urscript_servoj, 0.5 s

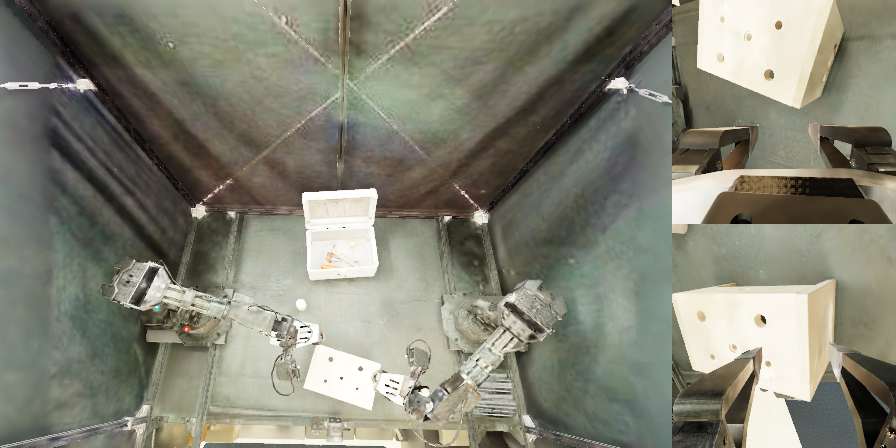R joints 44 1 17 -30 70 163, -185 -130 174, 28 37 -88, -26 -86 -44, 54. L joints -13 -7 24 1 45 76, -82 70 185, -8 -44 -89, -2 90 -44, 51. Camera -175 8 1137, 44 0 -90, 2 -100 1
servoj([0.7606, 0.0169, 0.2896, -0.5246, 1.2176, 2.8494]) # right
rq_move(5) # right
servoj([-0.2313, -0.1297, 0.4254, 0.0237, 0.7923, 1.3232]) # left
rq_move(16) # left

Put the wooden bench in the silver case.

servoj([0.8213, 0.0740, 0.2270, -0.5923, 1.2345, 2.7993]) # right
rq_move(0) # right
servoj([-0.3575, -0.1438, 0.4735, 0.0595, 0.7088, 1.3486]) # left
rq_move(12) # left
